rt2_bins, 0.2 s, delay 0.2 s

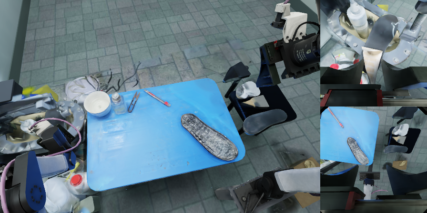R 277 -358 478, 46 2 -89, -2 -100 -3, 87. L 501 399 110, 76 44 -47, 49 -87 -2, 52. Camera 115 47 860, 44 -17 -88, -36 -93 0

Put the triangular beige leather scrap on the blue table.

0 128 128 128 128 128 128 0 109 111 143 129 128 105 223
